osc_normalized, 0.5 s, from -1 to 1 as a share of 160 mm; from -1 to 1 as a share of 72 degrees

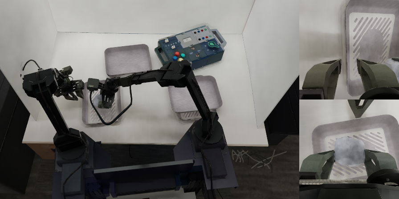R 257 179 88, 9 52 -85, 98 -18 0, 55. L 295 285 79, -2 -32 -95, -2 -95 32, 29. Camera -425 15 1233, 50 -6 -86, -12 -99 0

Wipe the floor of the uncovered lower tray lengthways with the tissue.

[0.000, 0.000, 0.000, 0.000, 0.000, 0.000, 0.14, 0.001, 0.001, 0.002, 0.002, 0.000, 0.003, 0.12]
